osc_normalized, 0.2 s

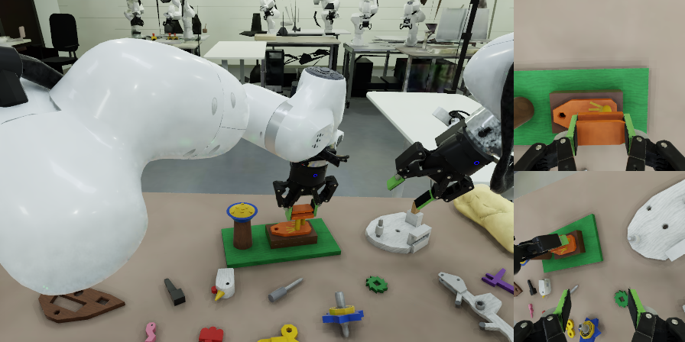R 512 -267 181, 30 52 -80, 2 -84 -54, 70. L 584 -72 83, 24 5 -97, 22 -98 0, 53. Camera -112 2 541, 89 4 -45, 4 -100 0

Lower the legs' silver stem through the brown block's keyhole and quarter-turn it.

[0.000, 0.000, 0.000, 0.000, 0.000, 0.000, -0.61, 0.006, 0.005, 0.000, 0.000, 0.000, 0.000, 0.70]
